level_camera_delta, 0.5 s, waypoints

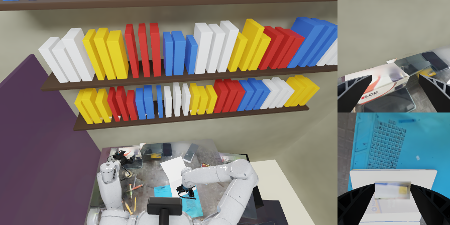R 120 1187 325, -1 100 -1, -93 -1 -37, 58. L -294 1057 535, 27 57 77, 95 -3 -31, 90. Camera 1253, 0 74 67, 100 0 0

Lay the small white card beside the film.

R502539501501499499495
